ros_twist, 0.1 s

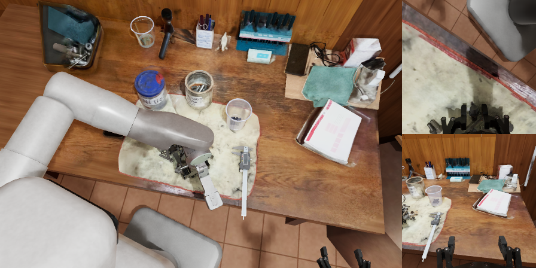R 252 -440 250, 90 35 -27, 36 -93 -2, 70. L 350 -30 21, 1 0 -100, -75 66 -1, 24. Camera 118 -151 949, 36 16 -92, 41 -91 0

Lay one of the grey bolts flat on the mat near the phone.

right_twist: {linear: {x: 0.000, y: 0.000, z: 0.000}, angular: {x: 0.00, y: 0.00, z: 0.00}}
right_gripper: {position: 0.070}
left_twist: {linear: {x: -0.001, y: 0.005, z: -0.012}, angular: {x: -0.01, y: 0.01, z: 0.02}}
left_gripper: {position: 0.024}
